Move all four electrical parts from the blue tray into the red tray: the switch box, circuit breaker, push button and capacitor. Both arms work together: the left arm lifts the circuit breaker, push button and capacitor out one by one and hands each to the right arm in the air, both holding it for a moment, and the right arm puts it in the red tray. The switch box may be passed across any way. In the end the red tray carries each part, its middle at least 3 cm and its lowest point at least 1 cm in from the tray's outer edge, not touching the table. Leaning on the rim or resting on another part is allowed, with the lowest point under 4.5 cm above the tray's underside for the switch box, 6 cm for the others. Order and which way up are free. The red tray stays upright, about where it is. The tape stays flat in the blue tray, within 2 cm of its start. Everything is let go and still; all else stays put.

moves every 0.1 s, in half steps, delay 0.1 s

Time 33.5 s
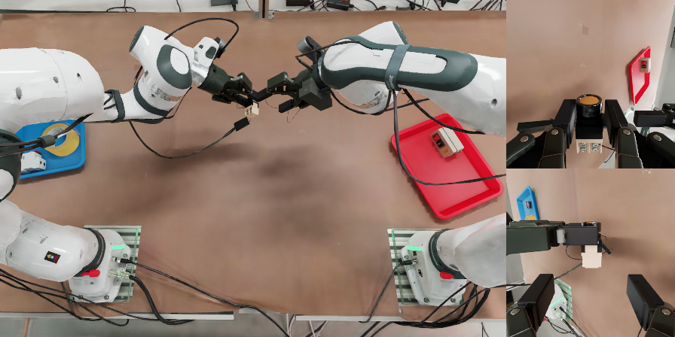C572 R500691360429571500571571499065e615590280 L491703371570571499571430500034e387593289

R452546505
R444556507
R440562509
R444556509
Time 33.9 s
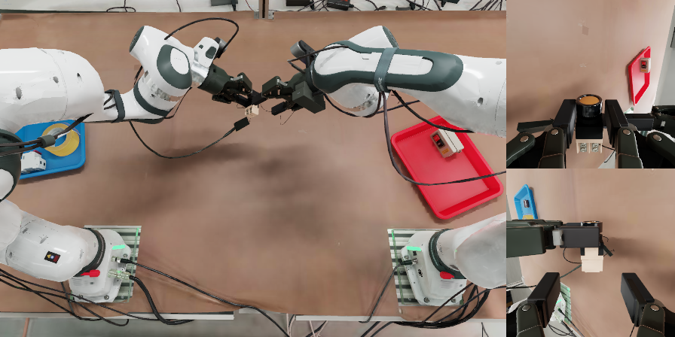C572 R495696359430571500571570499064e612592284 L491703371570571499571430500034e387593289

R450548509
R460534509
R470522509
R480512508
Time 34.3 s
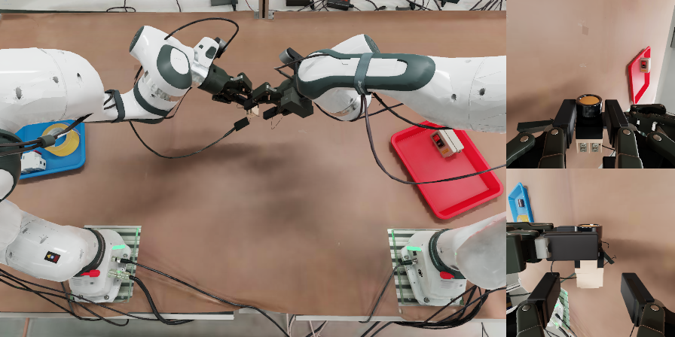C572 R490702360430572499572570498064e609595289 L491703371570571499571430500034e387593289

R486506506
R488504504
R490504504
R490506504 L498502498
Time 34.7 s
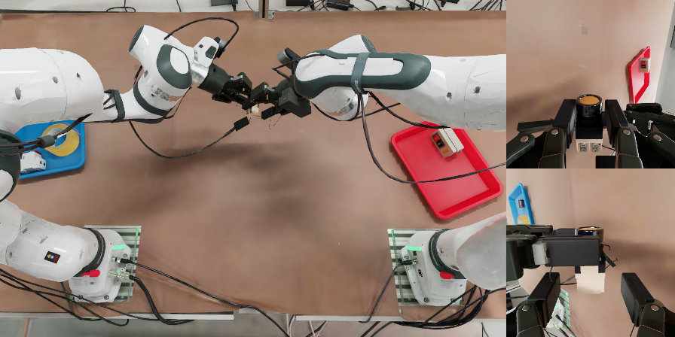C572 R489702360430572499572570498064e608595290 L491703371571571499571429500034e387593289

R490506502 L498502498
R492506502 L498502498
R496504504 L498502498
R500500504 L498502498
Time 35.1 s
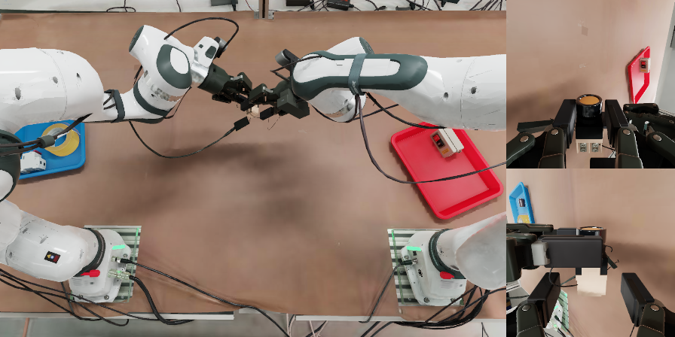C572 R488703360430571500571570500064e607596291 L491703371571571499571429500034e387593289

R502498504 L498502498
R502496502
R502496500
R500498496
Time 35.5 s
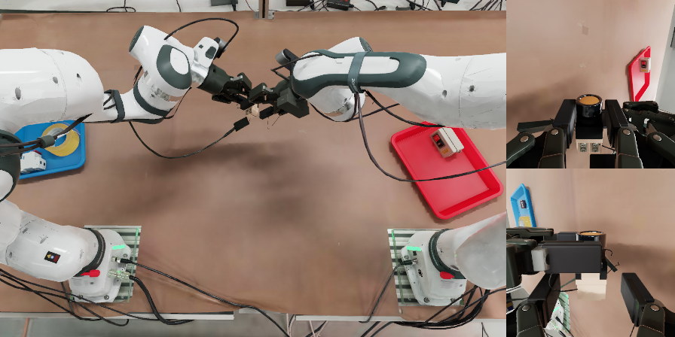C572 R488703361429571500571571499064e607596291 L491703371570571499571430500034e387593289

R500498496
R502498496
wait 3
R502498498500500500460
R502498498500500500460
R502498498500500500460
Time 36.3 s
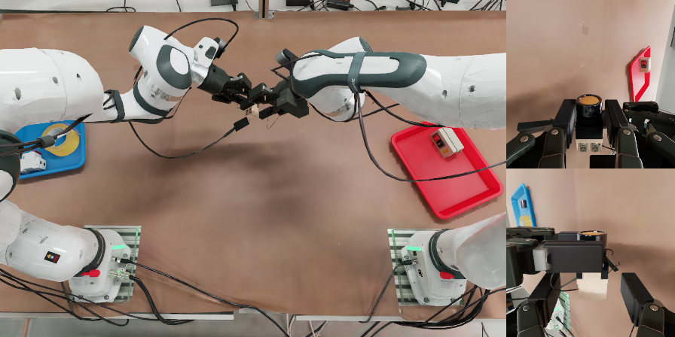C572 R488703361429571500571571499056e607596291 L491703371570571499571430500034e387593289

R502498498500500500460
R502498498500500500466
R502498498500500500471
R502498498500500500471
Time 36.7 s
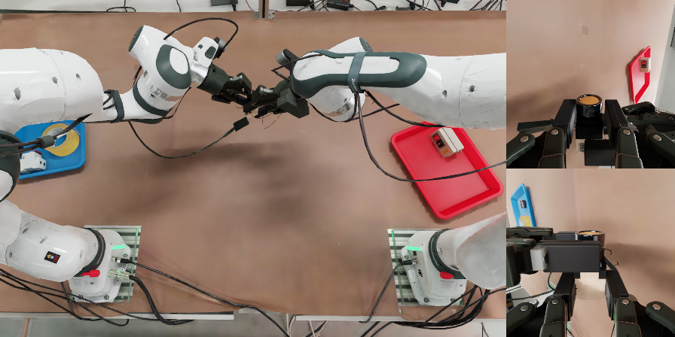C572 R488703361429571500571571499030e607596291 L491703371570571499571430500034e387593289

R502498498500500500471
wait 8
L498500500500500500531
L498500500500500500531
L496500500500500500531
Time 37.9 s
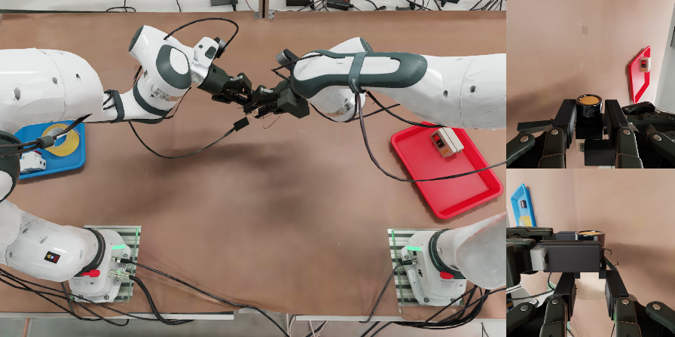C572 R488703361429571500571571499030e607596291 L491703370570571499571430499041e387593288

L496498500500500500522
L484486502500500500510
L472476501
R502504500 L444454503
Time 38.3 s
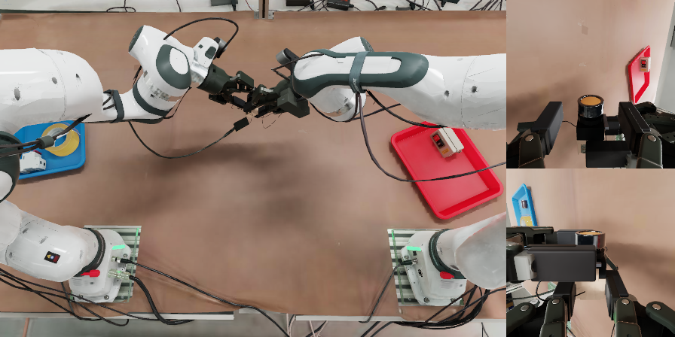C572 R488702361429570500570571499030e607596291 L491702370571571499571429499064e386593288

R502504500 L420438502
R524508498502498496490 L386446504500500508500
R544510495502496492490 L364462503502500512500
R584518492504494486490 L342494505500498520500
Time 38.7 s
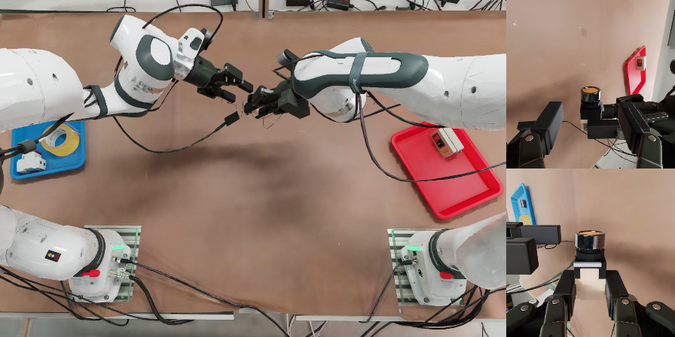C572 R489703360429571500571571499030e608595290 L481695372571570499570429498064e382590282

R616520488506492482490 L330518506498496522500
R648524485508490476490 L320536508495496526500
R666526479511490472490 L314542512495496526500
R675528476511488472490 L312542514497496528500
